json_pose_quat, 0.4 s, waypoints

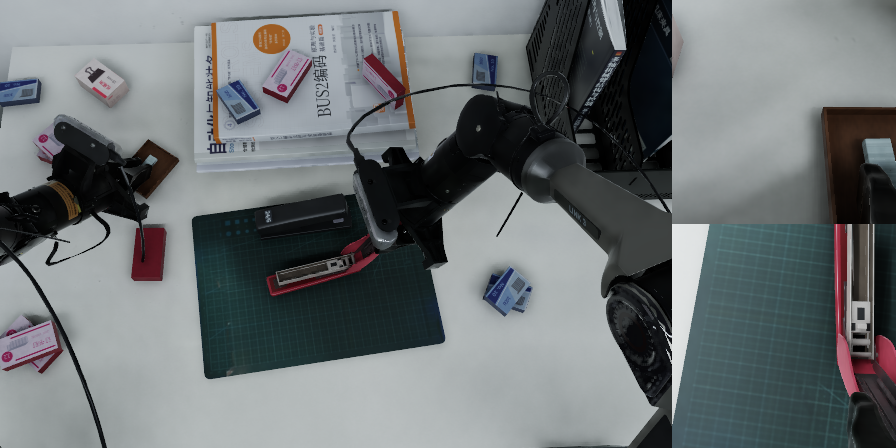R 295 -76 92, -11 45 -89, 97 26 1, 25. L 428 238 17, 65 -45 -61, -57 -82 0, 10. Camera -3 -10 854, 38 -2 -93, -3 -100 0
{"right": {"position": [0.295, -0.076, 0.092], "rotation": [0.187, -0.590, -0.771, -0.149], "gripper": 0.025}, "left": {"position": [0.428, 0.238, 0.017], "rotation": [0.131, 0.856, -0.269, 0.421], "gripper": 0.010}}

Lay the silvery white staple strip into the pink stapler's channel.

{"right": {"rotation": [0.188, -0.591, -0.771, -0.148], "gripper": 0.022}, "left": {"position": [0.418, 0.234, 0.045], "rotation": [0.114, 0.857, -0.276, 0.420], "gripper": 0.004}}
